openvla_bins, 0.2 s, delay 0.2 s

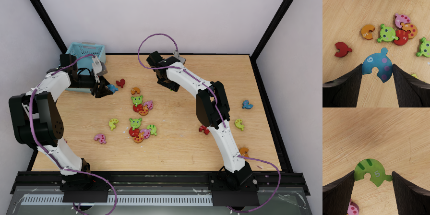R 53 -113 961, 32 -3 95, 86 44 -27, 61. L -241 -92 866, 80 -4 60, 37 81 -44, 50. Camera 849, 0 -50 -86

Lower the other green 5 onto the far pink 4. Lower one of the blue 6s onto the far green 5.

112 131 130 126 123 125 137 123 130 126 128 128 125 107
